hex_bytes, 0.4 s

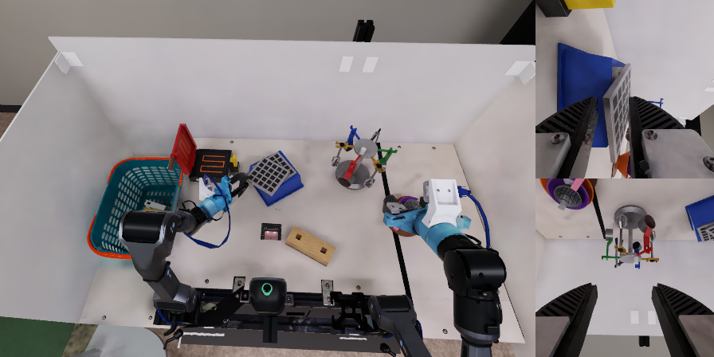R 327 595 283, 5 63 77, -100 2 5, 63. L -84 833 478, 63 24 74, 15 -97 18, 31. Camera 1077, -1 86 50, 100 1 0

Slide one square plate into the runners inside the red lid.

8008008008008008005538087F88E17FC80E7FBAF3
